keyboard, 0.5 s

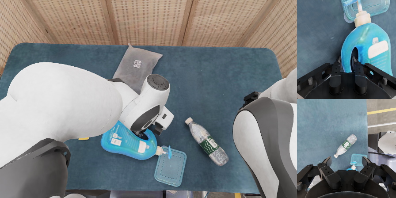R 269 521 127, -1 100 -1, -16 -1 -99, 85. L -15 804 184, -15 97 -21, -53 -26 -81, 27. Camera 834, 1 93 38, 100 -1 0

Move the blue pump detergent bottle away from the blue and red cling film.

L> a18 r60 x27
